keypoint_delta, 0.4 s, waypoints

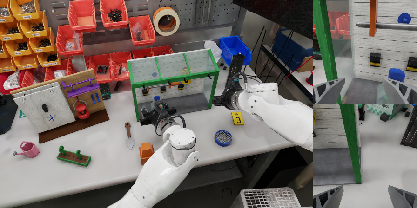R 254 655 630, -13 68 72, 99 1 16, 52. L -48 655 607, -38 27 89, 92 -1 39, 44. Camera 774, -3 73 69, 100 3 0

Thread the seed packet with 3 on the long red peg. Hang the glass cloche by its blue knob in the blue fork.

R520482512504524477521525472 L558517520485493499495491498
